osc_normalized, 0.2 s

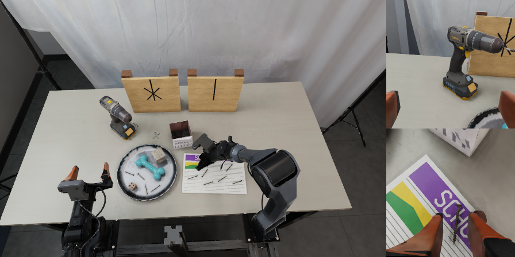R 288 -105 35, 33 33 -88, 71 -71 0, 25. L 187 305 194, 99 5 -11, 6 -100 4, 100. Camera -130 -45 942, 53 -2 -85, -4 -100 0

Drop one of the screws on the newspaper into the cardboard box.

[-0.003, -0.010, -0.078, 0.000, 0.000, 0.000, 0.51, 0.037, 0.006, -0.004, -0.015, 0.293, 0.013, -0.17]
